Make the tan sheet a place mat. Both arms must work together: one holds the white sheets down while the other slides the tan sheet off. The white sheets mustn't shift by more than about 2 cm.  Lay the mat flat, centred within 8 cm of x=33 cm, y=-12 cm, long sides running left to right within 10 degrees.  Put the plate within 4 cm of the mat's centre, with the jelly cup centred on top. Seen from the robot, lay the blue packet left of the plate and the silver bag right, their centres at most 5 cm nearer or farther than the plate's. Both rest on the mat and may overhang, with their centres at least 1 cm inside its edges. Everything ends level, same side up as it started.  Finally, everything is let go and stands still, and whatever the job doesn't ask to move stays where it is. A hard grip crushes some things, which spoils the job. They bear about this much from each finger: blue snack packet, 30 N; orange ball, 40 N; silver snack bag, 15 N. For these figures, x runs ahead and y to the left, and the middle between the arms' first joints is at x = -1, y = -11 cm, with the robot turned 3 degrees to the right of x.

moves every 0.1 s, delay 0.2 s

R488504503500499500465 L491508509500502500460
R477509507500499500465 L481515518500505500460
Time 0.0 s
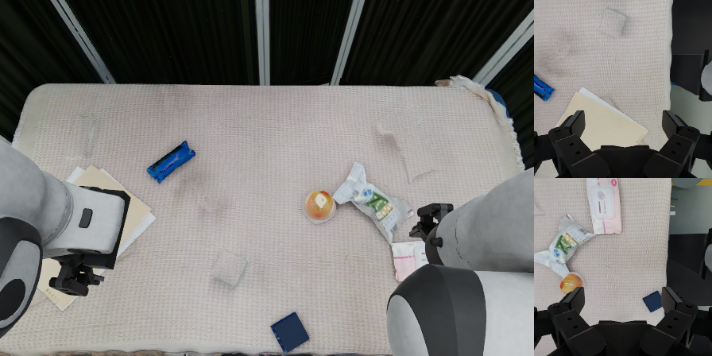C567 R561639272501600502496502400085e556557152 L439641278499600500492500400085e430556161

R474510507500499500466 L478518520500506500460
R465516510499499500481 L471525524498507500471
R460521511 L468530527498508501485
R456524513498499501500 L466532530498509501500
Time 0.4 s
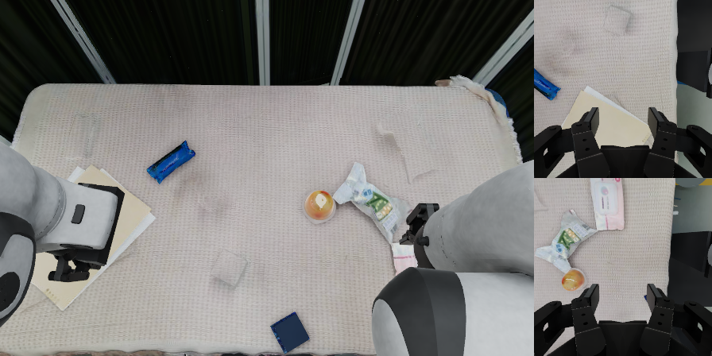C567 R557639274502600504497504400052e555557153 L436643282500600502489502401049e430555163

R454526515497499501500 L464532533497510501500
R453526515497499501500 L464531534497510502500
R453526516497499501500 L463531535497510502500
R452524517497499501500 L463531536497510502500
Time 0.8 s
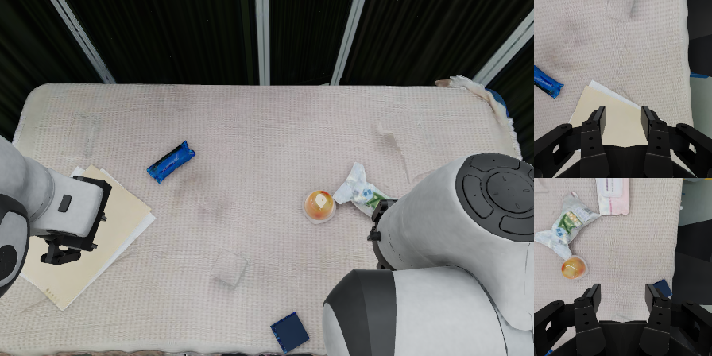C567 R545643277502600504500504400050e556555157 L427650289501600502482502402040e429552173

R451522517497499501500 L463531535497510502500
R451521518497499501500 L463531535498510502500
R450522518497499501500 L462531535498510502500
R450522518497499502500 L462532534498510502500
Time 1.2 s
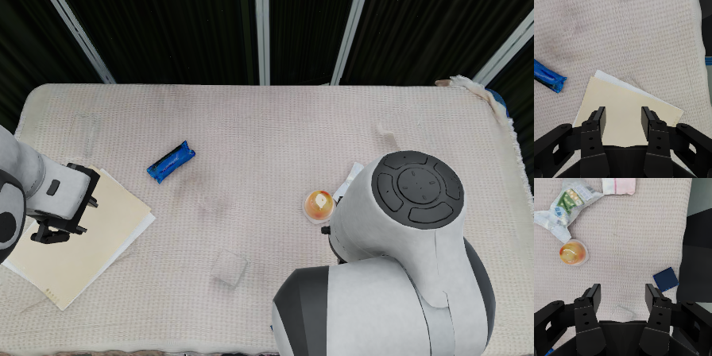C567 R532649280502600504502504400050e555552165 L418657298501600502474502403040e429549186

R450523518497499502500 L463532534498510501500
R450523518497499502500 L463532535498510501500
R449523517497499501500 L465532535498510500500
R449524517497499501500 L466533536498510499500
